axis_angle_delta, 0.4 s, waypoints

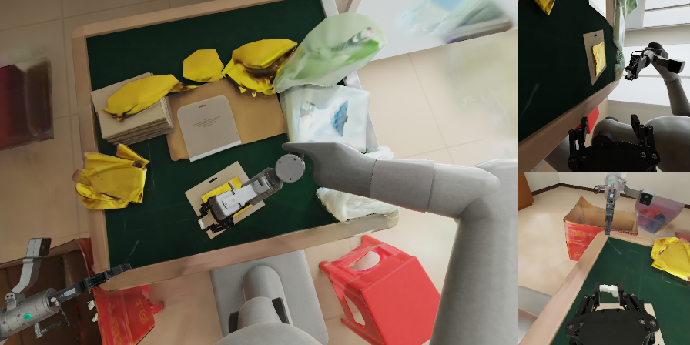R 303 69 126, -27 90 -33, 94 32 10, 26. L 244 294 118, 18 -93 -31, 5 -31 95, 70. Camera 284 -70 703, 19 -4 -98, -24 -97 -1

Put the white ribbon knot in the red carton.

right position: -1.9 5.9 -0.3; rotation: 0.67 0.58 -0.47 14.0; gripper: 0.0
left position: 1.6 -4.7 0.4; rotation: -1.00 -0.08 0.01 9.4; gripper: 7.0
